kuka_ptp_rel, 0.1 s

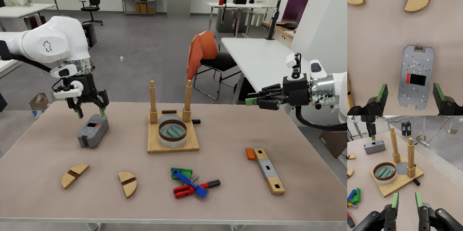R joints 65 -60 -65 -160 9 164 -70, 467 -277 222, 43 79 -44, 88 -48 0, 29. L joints -114 -56 86 -112 45 94 138, 508 298 103, -22 -9 -97, -3 100 -8, 81. Camera -78 -1 563, 79 -2 -61, -1 -100 3

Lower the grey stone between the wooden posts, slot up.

R: GRIP(29.1)
L: PTP_REL {A1 -0.40, A2 0.35, A3 0.14, A4 -0.26, A5 1.23, A6 -0.34, A7 1.56}
L: GRIP(81.6)
